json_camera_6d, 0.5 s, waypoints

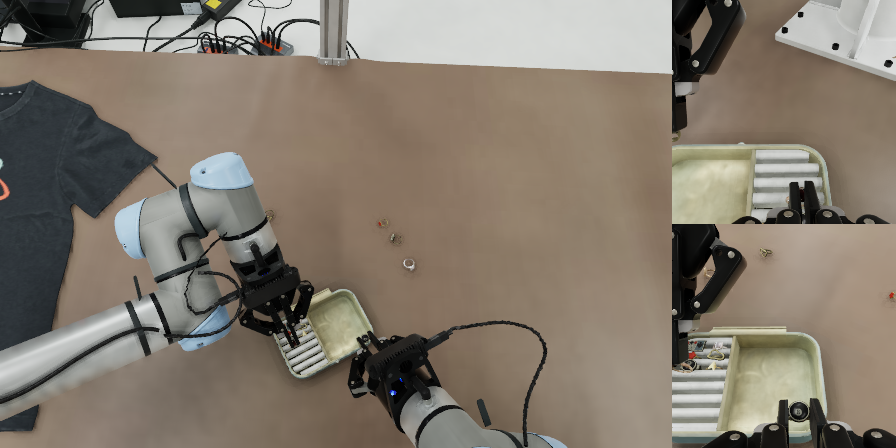R 52 195 753, -35 -29 89, 89 -42 21, 18. L -73 191 763, 30 87 40, -89 41 -21, 7. Camera 844, 3 -40 -92
{"right": {"position": [0.052, 0.195, 0.753], "rotation": [-0.311, -0.860, -0.405, 0.885, -0.417, 0.207], "gripper": 0.018}, "left": {"position": [-0.073, 0.191, 0.763], "rotation": [0.345, 0.289, -0.893, -0.888, 0.409, -0.210], "gripper": 0.007}}

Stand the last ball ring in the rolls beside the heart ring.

{"right": {"position": [0.052, 0.195, 0.753], "rotation": [-0.309, -0.861, -0.405, 0.885, -0.416, 0.208], "gripper": 0.000}, "left": {"position": [-0.073, 0.196, 0.769], "rotation": [0.343, 0.289, -0.894, -0.889, 0.407, -0.210], "gripper": 0.000}}
